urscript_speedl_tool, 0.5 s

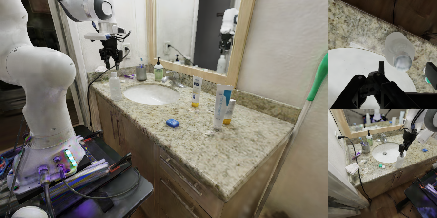R -276 202 886, 0 100 -2, -88 1 47, 64. Camera 386, 0 45 89, 100 -1 0

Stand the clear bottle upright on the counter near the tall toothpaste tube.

speedl(in_tool([-0.001, 0.001, 0.031, 0.00, -0.01, 0.00]), a=5)
rq_move(72)
